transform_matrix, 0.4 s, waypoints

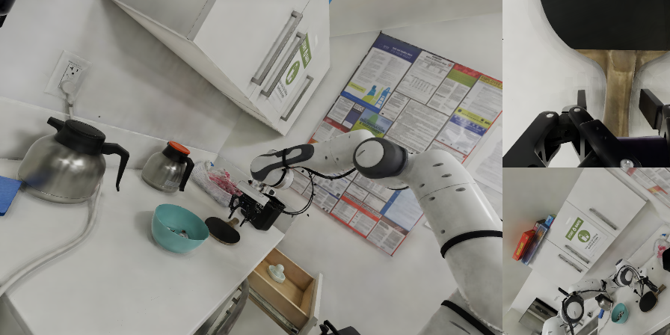R 716 -113 32, -1 -2 -100, 83 56 -2, 56. Camera 48 656 384, 70 -70 -12, -55 -64 53
matrix: -0.556 0.831 -0.014 0.716 0.831 0.555 -0.019 -0.113 -0.008 -0.022 -1.000 0.032; gripper: 0.056

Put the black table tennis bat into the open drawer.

matrix: -0.554 0.833 -0.007 0.724 0.833 0.554 -0.003 -0.111 0.002 -0.008 -1.000 0.015
